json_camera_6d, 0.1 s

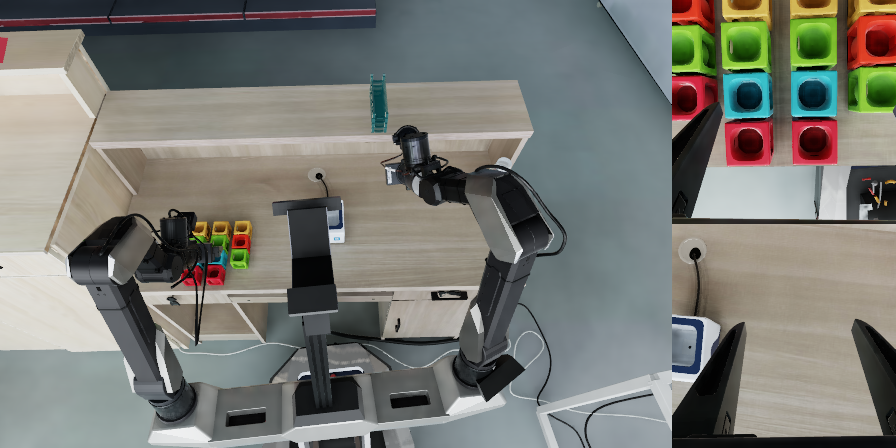R 161 -144 1035, -11 -31 94, 99 -13 7, 63. L -360 65 1101, 2 -11 99, 100 -1 -2, 100. Camera 1108, -2 -50 -87
{"right": {"position": [0.161, -0.144, 1.035], "rotation": [-0.096, -0.941, -0.324, 0.989, -0.126, 0.073], "gripper": 0.063}, "left": {"position": [-0.360, 0.065, 1.101], "rotation": [-0.014, -0.994, -0.107, 1.000, -0.011, -0.024], "gripper": 0.100}}

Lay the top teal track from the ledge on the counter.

{"right": {"position": [0.150, -0.174, 1.024], "rotation": [-0.079, -0.929, -0.361, 0.994, -0.102, 0.047], "gripper": 0.062}, "left": {"position": [-0.373, 0.029, 1.101], "rotation": [-0.017, -0.988, -0.155, 1.000, -0.015, -0.017], "gripper": 0.106}}
